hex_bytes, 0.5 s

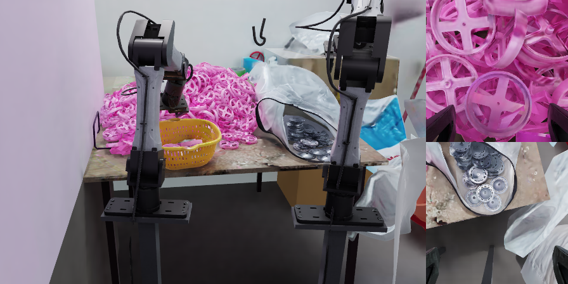R 369 247 1122, 4 90 44, 100 -1 -8, 98. L -159 462 1346, -27 80 54, 91 3 41, 77. Camera 554, 0 38 92, 100 -1 0

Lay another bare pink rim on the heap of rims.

8008008008008008000047CB81873C64A738BE437B
